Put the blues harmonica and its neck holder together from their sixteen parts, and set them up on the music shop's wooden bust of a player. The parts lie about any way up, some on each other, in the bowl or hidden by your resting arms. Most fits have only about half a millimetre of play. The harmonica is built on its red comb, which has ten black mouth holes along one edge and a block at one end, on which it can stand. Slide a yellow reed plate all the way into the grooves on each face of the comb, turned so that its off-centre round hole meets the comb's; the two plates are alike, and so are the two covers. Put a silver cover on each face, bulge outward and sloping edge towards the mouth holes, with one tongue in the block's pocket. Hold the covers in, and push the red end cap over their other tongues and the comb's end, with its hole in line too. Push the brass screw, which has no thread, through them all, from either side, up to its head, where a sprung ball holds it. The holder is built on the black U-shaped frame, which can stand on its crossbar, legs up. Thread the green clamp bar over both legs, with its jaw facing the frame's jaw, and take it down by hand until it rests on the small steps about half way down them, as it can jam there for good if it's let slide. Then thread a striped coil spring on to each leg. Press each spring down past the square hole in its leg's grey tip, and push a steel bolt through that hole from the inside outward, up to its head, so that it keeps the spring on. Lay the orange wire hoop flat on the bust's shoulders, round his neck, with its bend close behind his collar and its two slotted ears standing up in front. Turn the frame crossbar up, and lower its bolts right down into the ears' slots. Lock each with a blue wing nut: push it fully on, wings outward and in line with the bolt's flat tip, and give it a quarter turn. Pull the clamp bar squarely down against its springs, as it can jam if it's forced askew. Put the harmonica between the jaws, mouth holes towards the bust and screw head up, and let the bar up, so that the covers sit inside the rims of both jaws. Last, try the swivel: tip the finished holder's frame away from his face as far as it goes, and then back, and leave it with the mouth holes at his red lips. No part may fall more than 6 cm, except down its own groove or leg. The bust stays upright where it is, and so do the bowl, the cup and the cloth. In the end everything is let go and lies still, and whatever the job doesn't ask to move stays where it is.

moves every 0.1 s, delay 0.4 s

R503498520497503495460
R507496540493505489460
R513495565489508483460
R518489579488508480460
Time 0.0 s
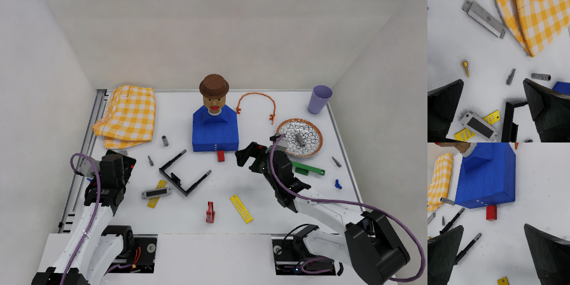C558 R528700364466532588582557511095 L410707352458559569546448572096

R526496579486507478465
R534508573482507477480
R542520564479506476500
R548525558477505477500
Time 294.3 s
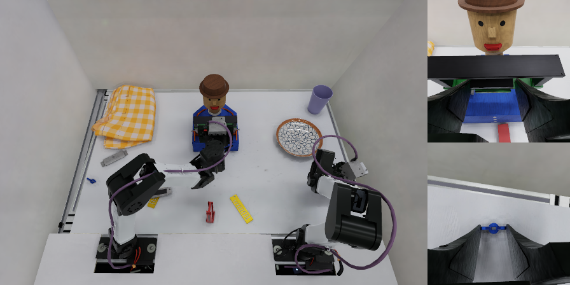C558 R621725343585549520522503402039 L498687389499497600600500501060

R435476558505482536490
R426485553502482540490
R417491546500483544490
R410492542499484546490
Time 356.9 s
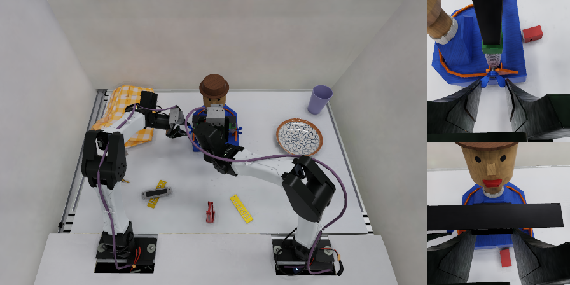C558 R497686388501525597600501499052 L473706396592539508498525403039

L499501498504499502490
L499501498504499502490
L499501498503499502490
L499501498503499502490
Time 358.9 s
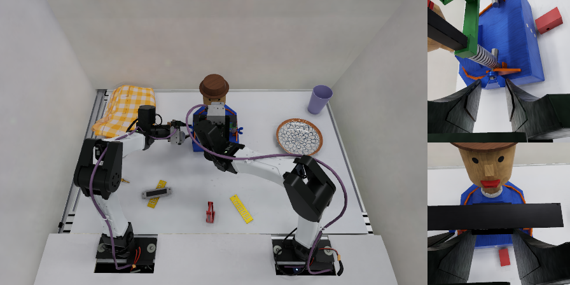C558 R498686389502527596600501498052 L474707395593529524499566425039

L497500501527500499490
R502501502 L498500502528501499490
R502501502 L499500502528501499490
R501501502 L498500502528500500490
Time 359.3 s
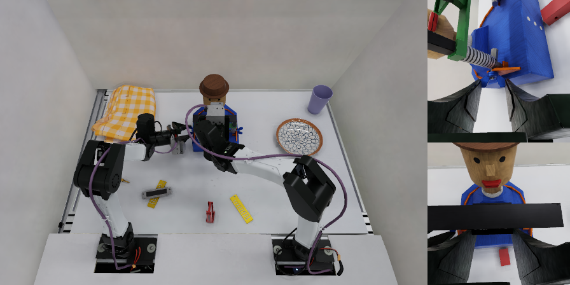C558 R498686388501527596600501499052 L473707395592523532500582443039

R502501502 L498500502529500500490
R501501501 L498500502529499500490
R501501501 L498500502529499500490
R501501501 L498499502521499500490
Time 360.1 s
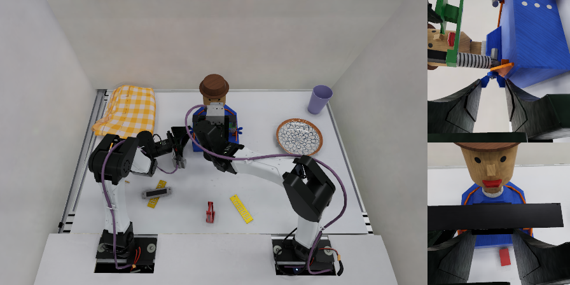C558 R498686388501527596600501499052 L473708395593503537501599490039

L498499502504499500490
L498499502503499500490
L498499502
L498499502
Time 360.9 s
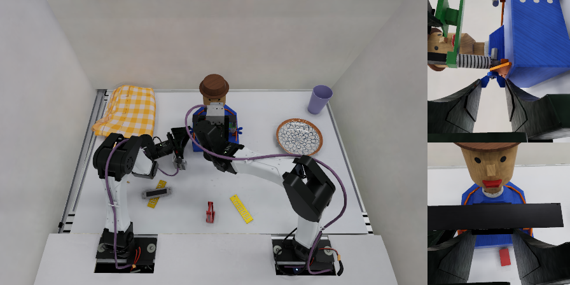C558 R497686388501527596600501499052 L473708395593500538502600497039

R499501497502500500527 L495500500499500499529
R501500496 L495502501
R503500495 L494505502496499500500
R503501494 L494506503496498500500
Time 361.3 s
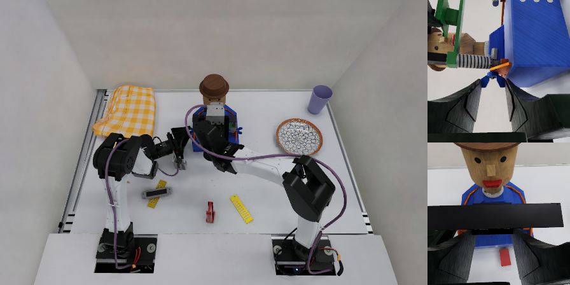C558 R497686389501527596600501499064 L473707394593499538502600498052

R503501494 L494506503495498500500
R504502494499500497500 L494506503495498500500
R504501494499500497500 L495506502496499500500
R505499496 L496506502496499500500
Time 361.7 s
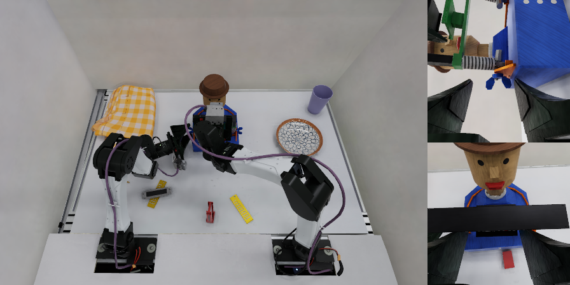C558 R496686389500525597600503499078 L473706394593498537502600501068

R505498497 L496505502496499500500
R504497498 L497505501496499500500
R504496498 L498503501497499500500
R504495498
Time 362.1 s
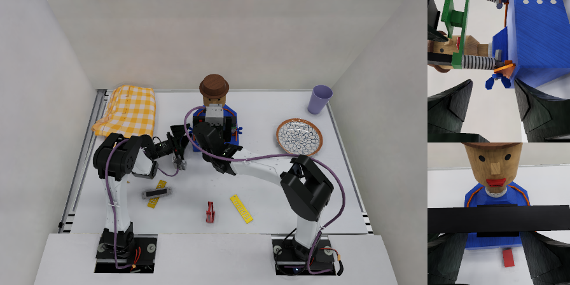C558 R496687388500526597600502500078 L473706394593498537502600501068

R503495499
R503495499
R502497500 L500498500
L500498500
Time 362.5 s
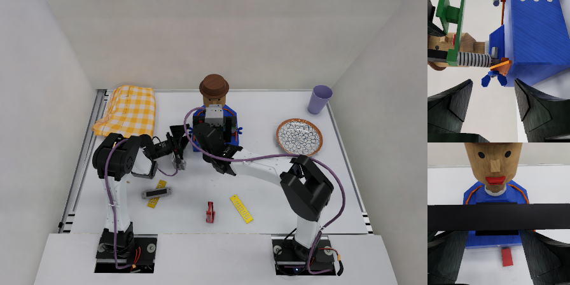C558 R496688388500526596600501500078 L472708394593500537502600497068

L500498499
L500498499
L500498499
L500497500
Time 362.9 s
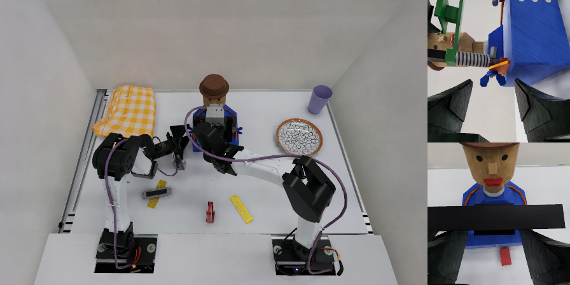C558 R497686388500526597600501499078 L472708394593500537502600497068

L500497500
L500497500
L500497500
L500497500
L500497500
R499498487 L493491497
R499495474 L485485494
R501509465491492487500 L483481488494499498500
R504522464483485476500 L485479483486499496500
R515539465472479465500 L500491471473500495500
R522553462464473457500 L511504463463502493500
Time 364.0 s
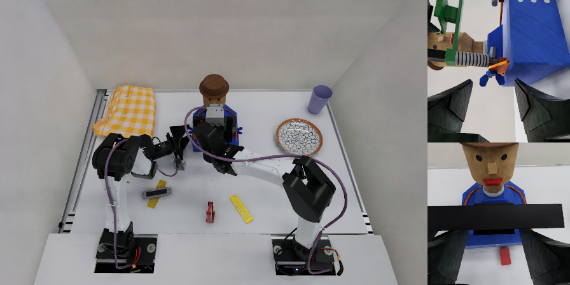C558 R497686386501526596600500499078 L471708394593500538502600496068

R529553452457469455500 L520523448452504493500
R535547444453467456500 L527538437444507493500
R546543437447471461500 L528545426439508495500
R555542432441475464500 L526544421438508496500
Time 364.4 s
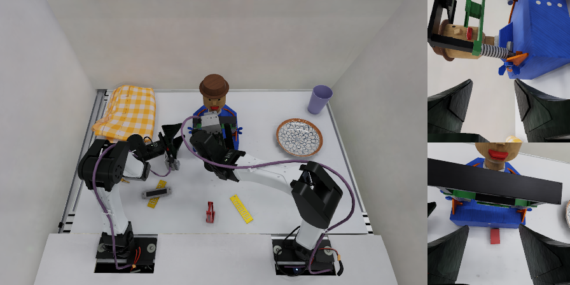C558 R499692376496541591597480513078 L467700388591501540505599486068

R555540430435488473500 L522537424443507497500
R552539428430500479500 L519533427448507498500
R527531430432516488500 L516528431453507500500
R506520431436529493500 L514523432457508501500
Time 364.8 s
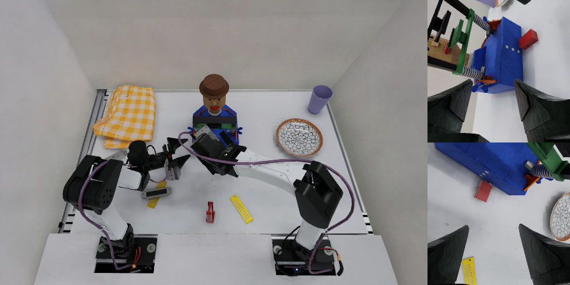C558 R508703362497576565576459551078 L473705369595512530507582444068

R490516441453529496500 L513517431460510501500
R486517449466524497500 L512514430462511501500
R493511460478516497500 L511513427463513502500
R495505473485510498500 L510511425464515502500
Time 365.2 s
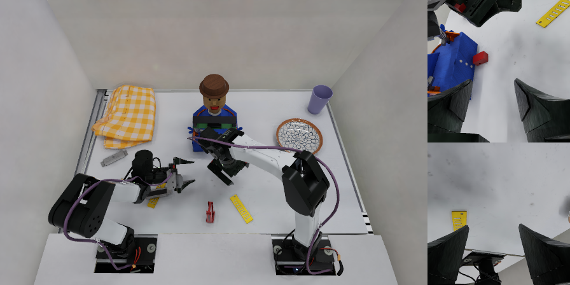C558 R519713347513598514570481569078 L479711349596521516503550413068

R498502481489507498500 L516510438471513502500
R500502484491505497500 L522512452477510502500
R501502486491504497500 L517510470484506502500
R501503486492503497500 L510507488491502501500
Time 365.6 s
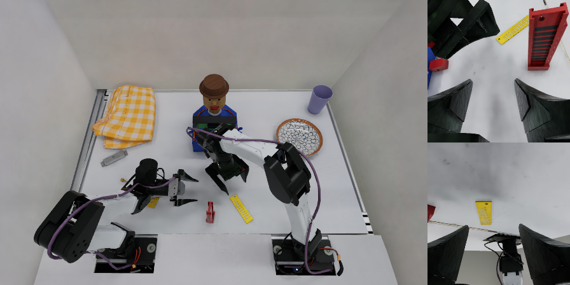C558 R516718338513598484582498557078 L482713330597525500495522403068

R501502488493503497500 L504502500497498500500
R500501492495502498500 L502502502
R500499496 L501504501
L501504501
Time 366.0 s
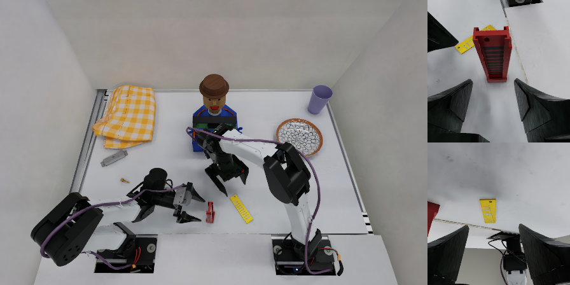C558 R516718336513597481584500554078 L487716315595525483483500402068

R499498502 L501504500
R498499503 L501502500
R499500503
R499500502
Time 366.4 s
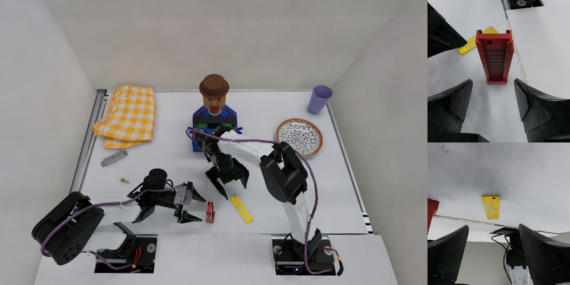C558 R516719333515595474585501552078 L488715315596525485485499401068

hold
hold
hold
hold
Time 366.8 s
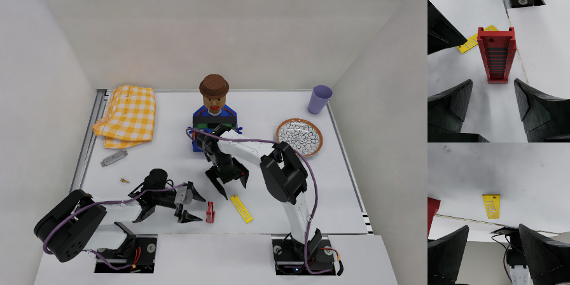C558 R516718333514596474585501552078 L488716316596525485485499401068

R498508501502500502479 L500505496501501501492
R496516501504501503479 L500509493502500501492
R496518500503501503484 L501509493502500501494
R499517498 L503506496
R499513498 L505501502
R500512498 L506499503
R502512497 L506499503
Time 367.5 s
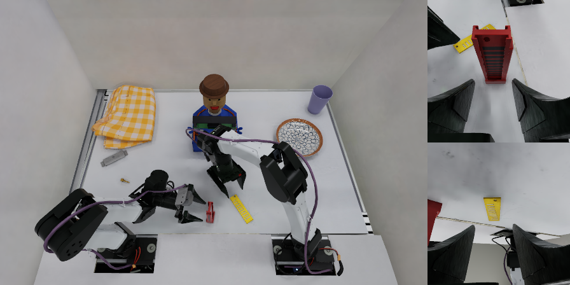C558 R515720334513596476585502552058 L488718314595526484484498401061

R502513496 L507498502
R503513496 L507498502
R503514495 L507498503
R503514495 L507498503
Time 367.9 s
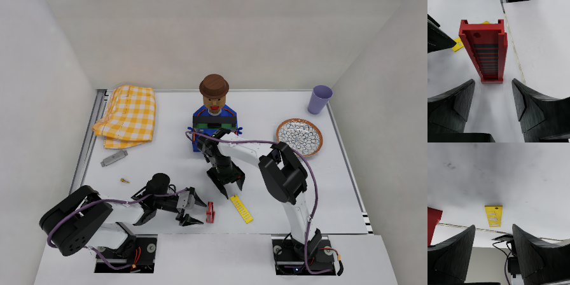C558 R514723334512597477585502552058 L489720313595527484484499401061

R503515495 L507498504
R503515495 L508497504
R503515496 L508496504
R503515495 L509496504
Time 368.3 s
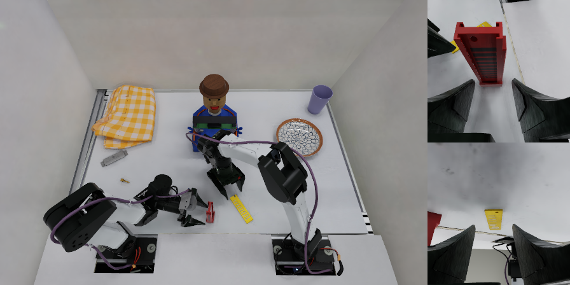C558 R514725334511597478585502552058 L490720312595527484484499401061

R503515495 L509495505502499498500
R504513495 L509495505502499498500
R504511495 L510494506502499498500
R504509496 L509493506502499497500
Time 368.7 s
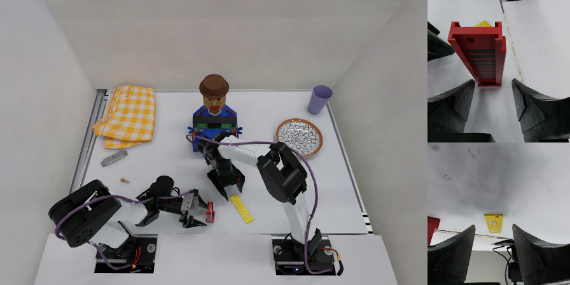C558 R514727334511597478585502552058 L491721312595528484484499401061

R503508495 L508493507502499497500
R504507495 L507492508502499497500
R504507495 L506491508503499497500
R504506496 L506491507503499497500
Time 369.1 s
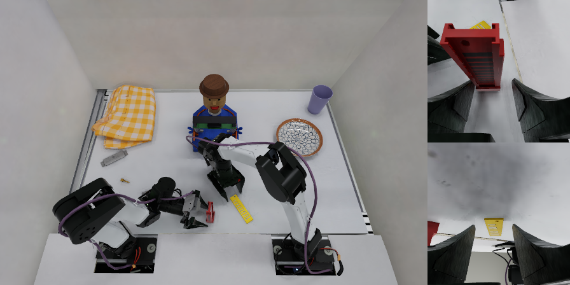C558 R514729333511597478585502552058 L492722311595528484484498401061

R501504498 L506491507503499497500
L506492507502499498500
L505493505
L503495504
